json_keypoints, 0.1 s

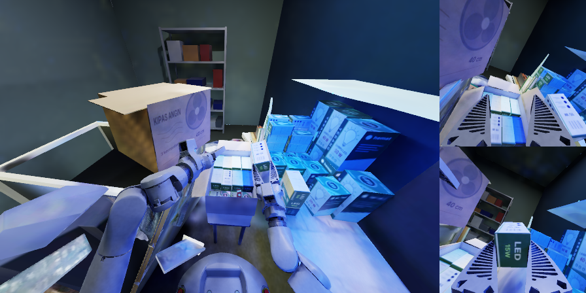R 497 -182 286, 99 -4 14, -10 -91 41, 72. L 541 52 337, 88 -37 -31, -21 -87 44, 95. Base. Camera 51 25 716, 81 0 -58, 0 -100 0
{"right": {"points": [378.2, -177.1, 268.8, 501.4, -140.7, 266.8, 492.4, -224.1, 304.4]}, "left": {"points": [435.5, 96.1, 374.8, 528.5, 1.8, 362.5, 552.8, 102.1, 312.3]}, "base": [0.0, 0.0, 0.000]}

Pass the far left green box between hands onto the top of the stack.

{"right": {"points": [367.0, -190.6, 273.1, 490.2, -156.1, 271.8, 481.7, -238.7, 302.9]}, "left": {"points": [433.2, 101.0, 372.7, 525.4, 5.8, 359.3, 550.8, 107.4, 310.5]}, "base": [-0.1, 0.0, -0.001]}
